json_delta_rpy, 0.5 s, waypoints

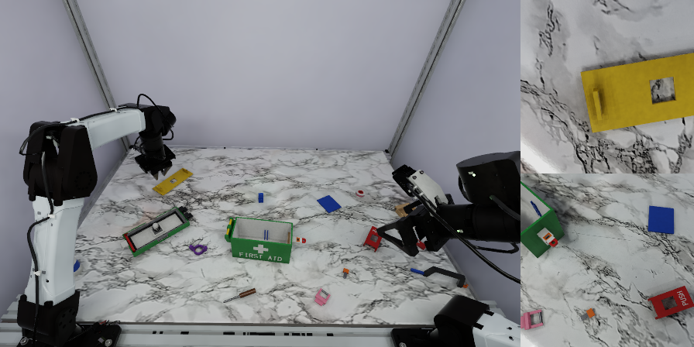R 162 -285 236, 58 43 -69, 60 -80 0, 95. L 462 330 93, 19 16 -97, 73 -69 3, 24. Camera -175 -1 643, 76 0 -65, 1 -100 1

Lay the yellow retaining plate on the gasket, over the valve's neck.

{"right": {"position": {"x": 0.0, "y": 0.0, "z": 0.1}, "rotation": {"roll": 0.0, "pitch": -0.1, "yaw": 0.0}}, "left": {"position": {"x": 7.4, "y": 11.3, "z": -24.3}, "rotation": {"roll": 1.6, "pitch": 0.9, "yaw": 9.1}}}
